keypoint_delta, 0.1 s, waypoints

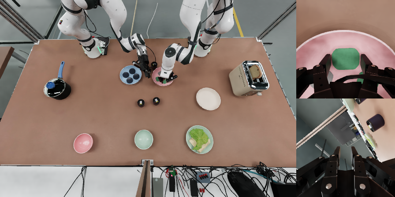R -14 779 463, 22 2 -98, 55 82 13, 27. L 138 927 497, 2 100 -4, -90 0 -43, 56. Camera 940, -1 94 33, 100 1 0

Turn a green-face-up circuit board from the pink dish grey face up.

R513501493530494506479502494 L500502500505500501495500495
